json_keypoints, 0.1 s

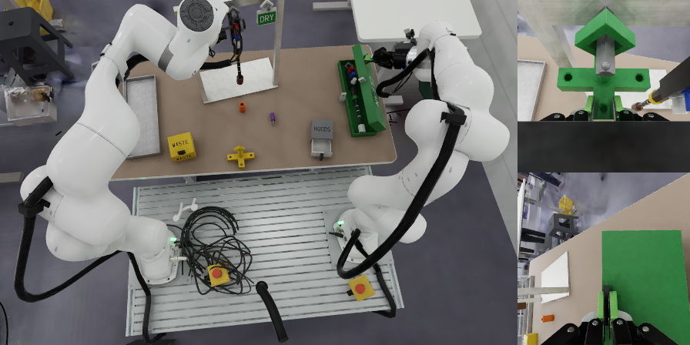R 632 -517 138, 55 65 -53, -1 -62 -78, 7. L 530 114 391, 57 9 -82, 16 -99 1, 25. Camera -182 3 1127, 34 -2 -94, -9 -100 -1
{"right": {"points": [566.5, -594.7, 201.6, 632.4, -508.4, 148.9, 632.0, -525.1, 127.8]}, "left": {"points": [462.4, 104.0, 489.9, 533.9, 92.1, 391.7, 526.6, 136.3, 391.3]}}

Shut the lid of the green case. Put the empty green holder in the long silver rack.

{"right": {"points": [565.7, -566.0, 211.8, 631.9, -492.6, 143.0, 631.4, -507.4, 129.6]}, "left": {"points": [462.3, 103.9, 490.2, 532.0, 104.3, 392.0, 528.7, 124.1, 391.8]}}
